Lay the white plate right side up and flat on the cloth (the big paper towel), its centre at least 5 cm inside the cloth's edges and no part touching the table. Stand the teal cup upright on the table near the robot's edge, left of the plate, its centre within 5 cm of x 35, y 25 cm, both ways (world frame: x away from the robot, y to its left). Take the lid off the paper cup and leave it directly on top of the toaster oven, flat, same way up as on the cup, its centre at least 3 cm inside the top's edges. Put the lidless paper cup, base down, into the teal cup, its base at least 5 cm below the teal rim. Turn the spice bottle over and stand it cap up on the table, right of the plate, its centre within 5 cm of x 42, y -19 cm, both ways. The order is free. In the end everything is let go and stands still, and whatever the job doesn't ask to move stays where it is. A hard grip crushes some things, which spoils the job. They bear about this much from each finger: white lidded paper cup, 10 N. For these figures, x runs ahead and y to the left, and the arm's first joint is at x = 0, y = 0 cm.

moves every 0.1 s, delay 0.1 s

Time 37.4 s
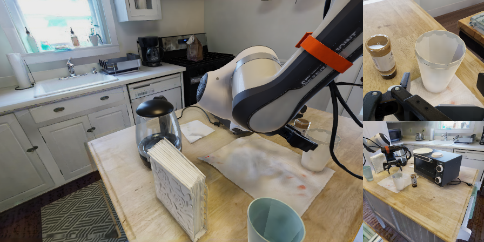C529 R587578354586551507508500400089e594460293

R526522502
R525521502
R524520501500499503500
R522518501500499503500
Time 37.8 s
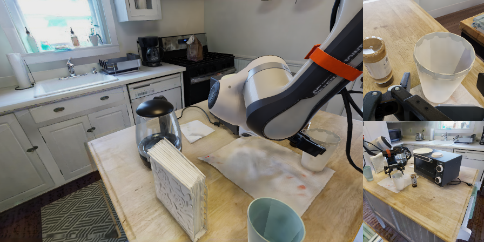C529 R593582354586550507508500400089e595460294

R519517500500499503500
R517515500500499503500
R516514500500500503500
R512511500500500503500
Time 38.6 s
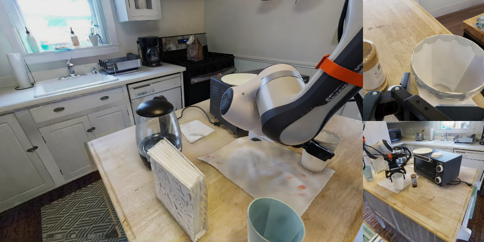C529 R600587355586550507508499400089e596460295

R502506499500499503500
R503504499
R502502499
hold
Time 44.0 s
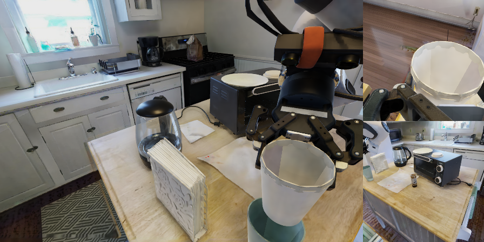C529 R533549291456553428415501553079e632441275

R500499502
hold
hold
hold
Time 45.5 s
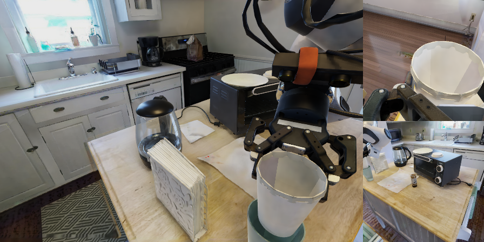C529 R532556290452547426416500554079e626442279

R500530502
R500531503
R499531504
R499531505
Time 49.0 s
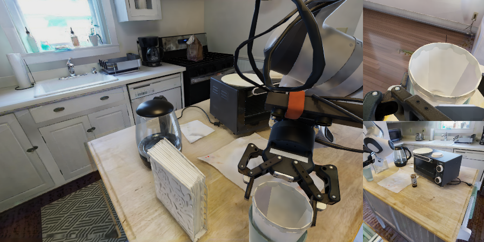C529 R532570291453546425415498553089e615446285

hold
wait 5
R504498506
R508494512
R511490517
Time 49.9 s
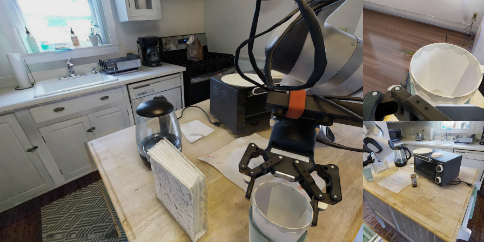C529 R533569292453546425415499553089e616446285

R512486521
R512479523
R512474524
R511467531502497499500
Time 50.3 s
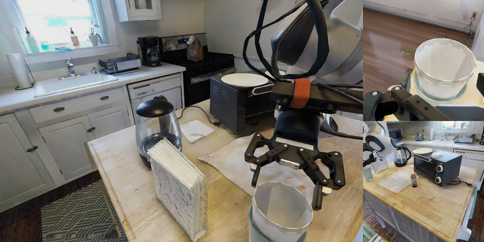C529 R537565297452547425415499553089e620445285

R511461538504494497500
R505466552510486491460
R500473563515479486460
R493481571520473481460
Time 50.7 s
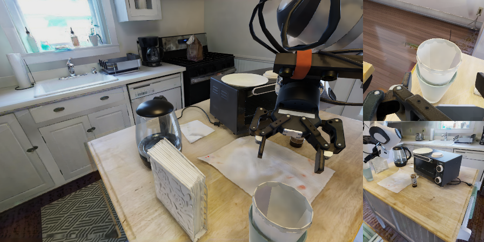C529 R543554310463556426410500544076e623444285

R488489575521470479460
R485497578522468477460
R483503579522467475465
R481505580522467475475
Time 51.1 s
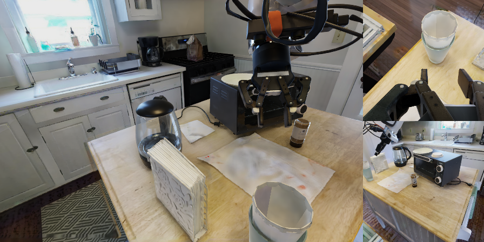C529 R544547331497577437402512519036e615448289

R480505580521467474485
R480503581521467474495
R480501581521467475500
R480500581521466476500
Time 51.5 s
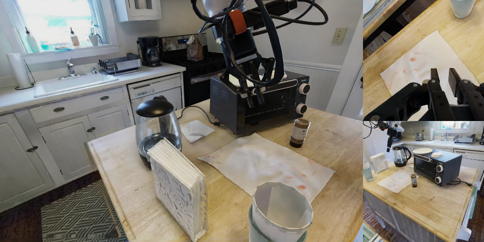C529 R543545351530586458405532498020e601457295

R480498580520465476500
R480497579520465475500
R480497577520465475500
R480496575520466475500
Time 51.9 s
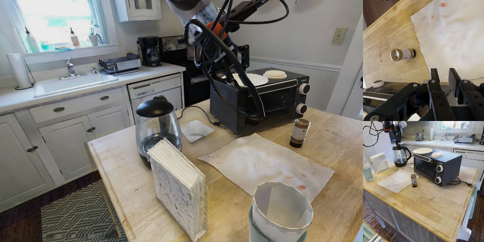C529 R542541378560580498422559480020e587470299

R480496574520466475500
R480500567518468477500
R481503559515471479500
R483514539509479484500
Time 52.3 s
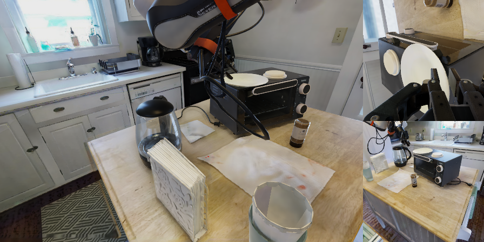C529 R541538396571564529441577476020e580478299

R487524523504485489500
R489523510500490492500
R490517504498492494500
R490511500498494495500
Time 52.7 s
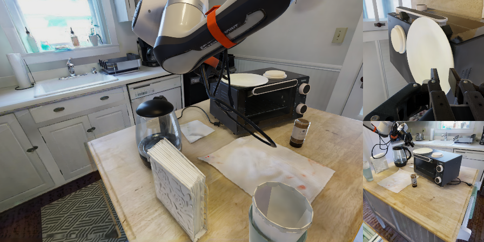C529 R539541405573555541450583477020e577481299

R490508499498494496500
R490508498498494496500
R490508498498494496500
R492508498498495496500
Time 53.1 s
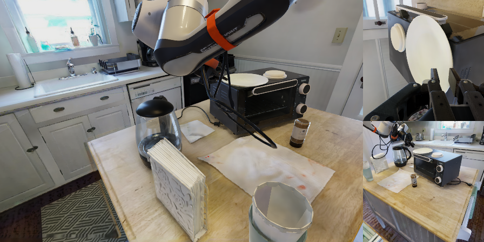C529 R539542405573555542451584476020e577482299

R495507499499497497500
R498505501
R500502502
R501499502
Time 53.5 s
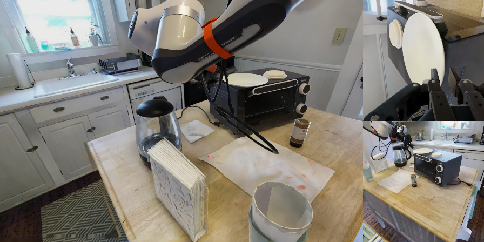C529 R537544404573552544455585473020e575483298

R500498501
R499498500
R499498500
R499499500
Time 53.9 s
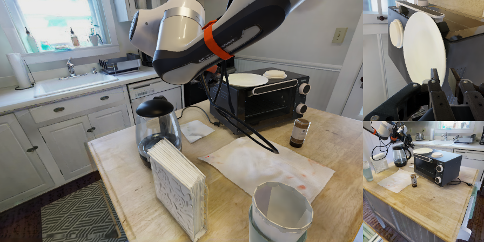C529 R537544405573552544455585473020e575484298

R499499500
R499499499
hold
hold
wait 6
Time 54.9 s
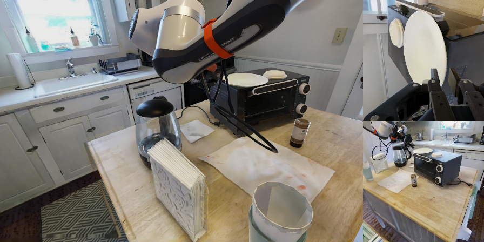C529 R537544405573553544455585473020e575484298

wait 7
R504507502
R506514505
R509520507
R511524509
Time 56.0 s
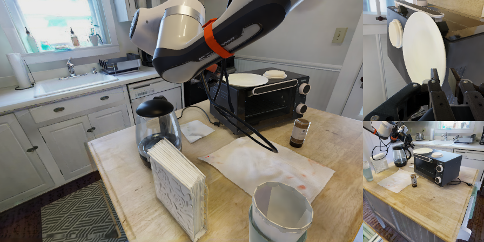C529 R538544405573553543455585473020e576484298

R511521510
R510517511
R510512511
R510508511
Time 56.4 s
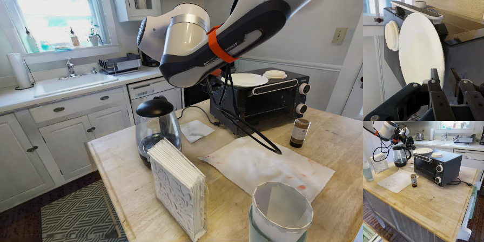C529 R541549407574553542455585471020e576484300

R511506511
R512504510
R510502508
R508500506503498500500
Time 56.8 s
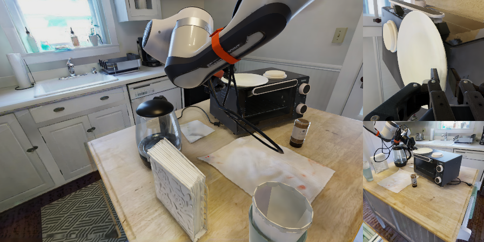C529 R544551409573554541454584471020e577483301

R505499504503498500500
R504499504503498500500
R503500503503498500500
R503500503503498500500
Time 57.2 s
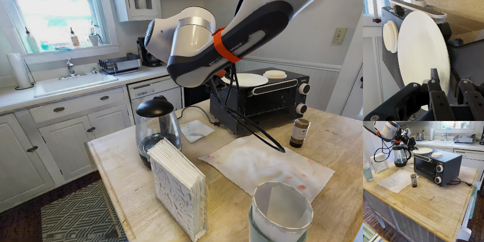C529 R545550410573554542454584471020e577482301

R503500502
R502499501
hold
hold
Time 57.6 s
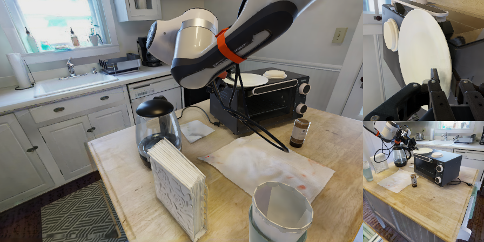C529 R546551410573553544455585472020e578481300

hold
hold
hold
hold
R500500501500500500480
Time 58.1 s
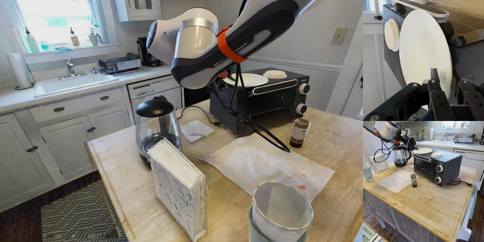C529 R545550410573553544455585472020e578481299

R500500501500500500480
R500500501500500500483
R500500501500500500493
R500501500500500500494
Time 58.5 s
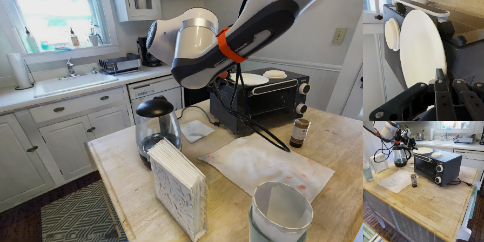C529 R546550410573553544455585473006e578481299

R500501500500500500494
R499492500500500500494
R498484499
R497473498
R496464497
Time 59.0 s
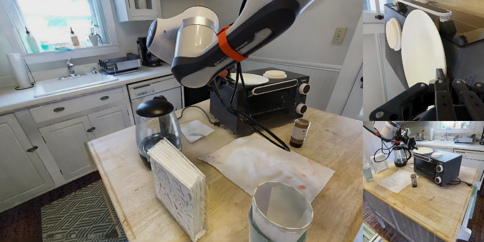C529 R546549410572553544455585473005e578480299

R495455492498498499500
R496446487498496498500
R502451476498488497500
R506464473499486497496
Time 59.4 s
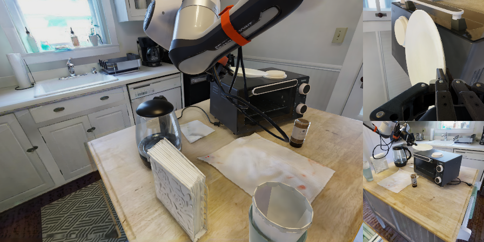C529 R544539410570554547454584473005e581475297

R514476459498479497496
R515487464498482498496
R521491454498476499496
R520493462498480500496
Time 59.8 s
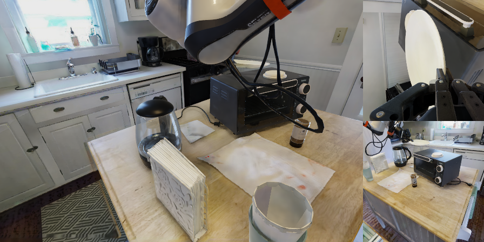C529 R544532400561552560462585464005e591460287

R524493450499472500496
R527491439499465501496
R530490427499459501496
R533489417498455502496
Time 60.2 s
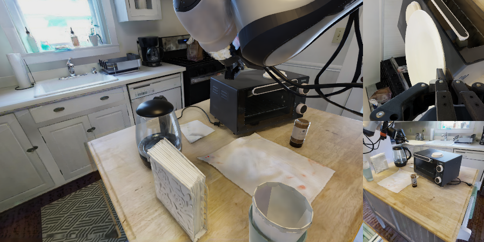C529 R547532390545551574475586456005e608449280

R536489412497454502496
R536493413498454503496
R535494417499454504496
R530511432500461504496
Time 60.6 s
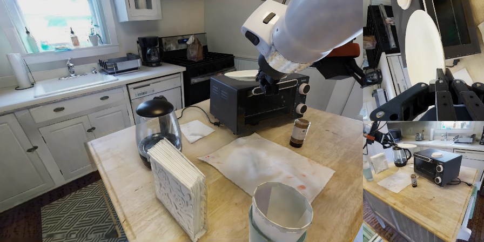C529 R553536363502554584501584446005e645441272

R527528448501468503496
R521548471502480501496
R512560489502490501496
R503567502502496501496
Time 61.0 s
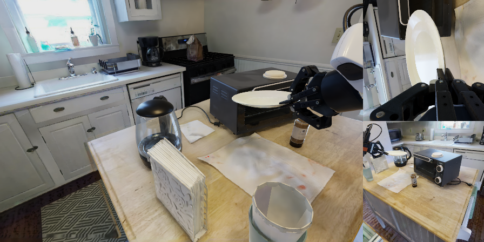C529 R560549347477555581515584447005e663444269

R495571510
R490570514503499500496
R487567517503499499496
R484552522505500499496
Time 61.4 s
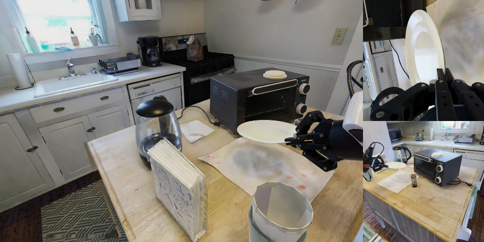C529 R565572341473557578516582445005e647441273

R482537525506501500496
R480518526507501501496
R479503525507500501496
R479493524507500502496
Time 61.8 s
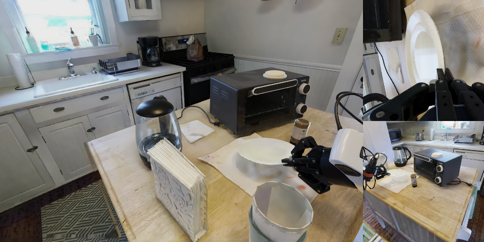C529 R566587341475558577518581444005e625442276

R480488523507500503496
R481486521506500503496
R483486520506500503496
R486489517505500502496
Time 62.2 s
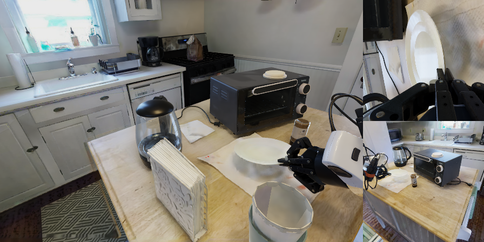C529 R563586344474556579517583447005e621443276

R491494512504500501496
R497498507
R500501502
hold
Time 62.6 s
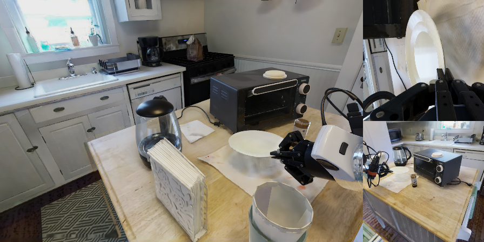C529 R560584347473553581517585450005e620443276

hold
hold
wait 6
R501507500
R501516500
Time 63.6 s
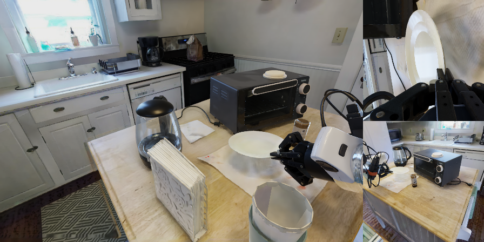C529 R560585347473553581516585450005e618444276

R501522500
R501527500
R500527501
R498526502
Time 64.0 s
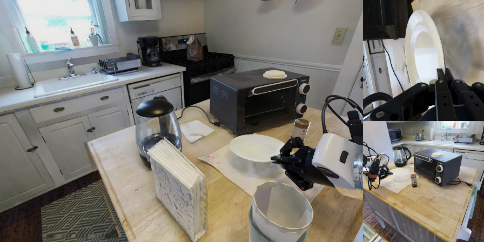C529 R561589346473553581516585450005e613445276

R497524503
R497522504
R497517504
R498512504
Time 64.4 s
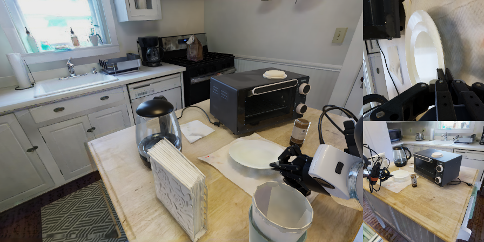C529 R561594346473553581516585450005e606448277

R499508503
R499505503
R499503503
R500503502
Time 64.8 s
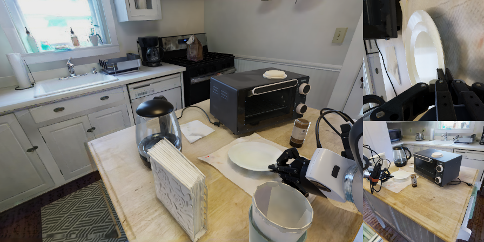C529 R561596346473553581516585450005e603449277

R500502501
hold
hold
hold
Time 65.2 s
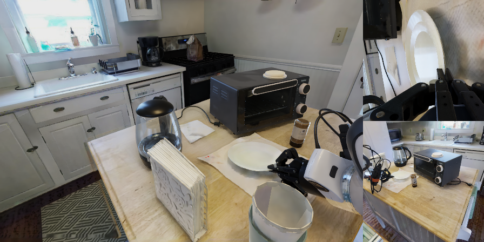C529 R561597347474553581517585450005e602450277

hold
R500502500499500500518
R500503500499500500518
R500503500499500500517
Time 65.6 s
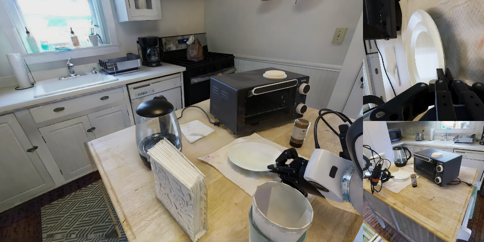C529 R560597347473553581516585450015e602450277

R501504499499500500507
R502504499
R502504499
R502504499
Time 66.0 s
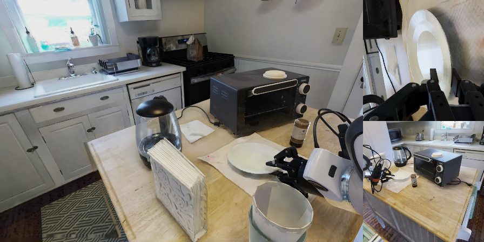C529 R560597347473553581516585450023e602450277

R502504499
R502504499
R502503499
R501502499
hold
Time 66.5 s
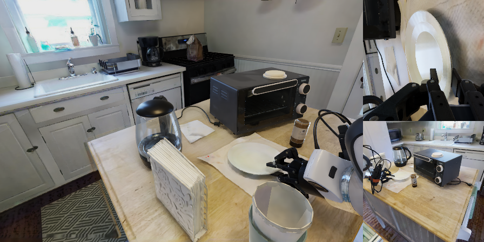C529 R561597347473553580516585450023e602450277

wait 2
R502500492
R505499485
R507492481
R510484480
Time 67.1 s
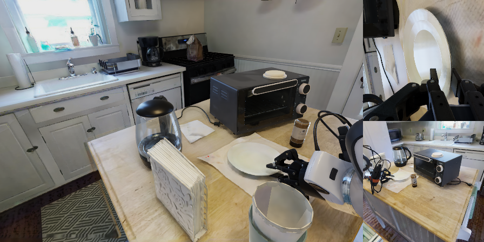C529 R560598345472554580517584449023e603450277

R512464483500502499500
R513447485500502497500
R521444500494504486540
R531448514487506477540
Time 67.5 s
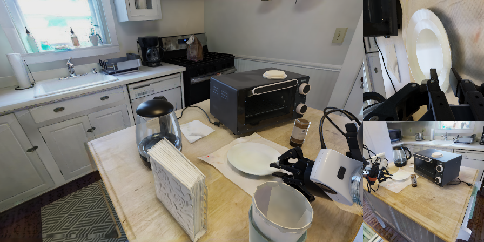C529 R561592343475554580518584449024e609447276

R539459528481508469540
R541469537477508464540
R539477541475507461540
R536483544472506457535
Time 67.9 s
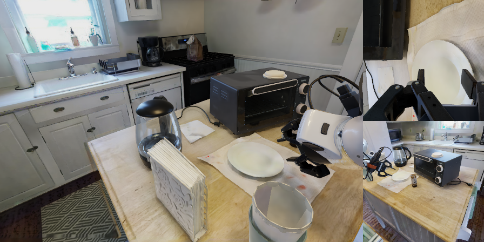C529 R570581351498567574530571436058e628442277

R536487546470506455526
R537488549468506453517e459510513
R538491550469507453507e442515517
R536494549469508454500e427522521
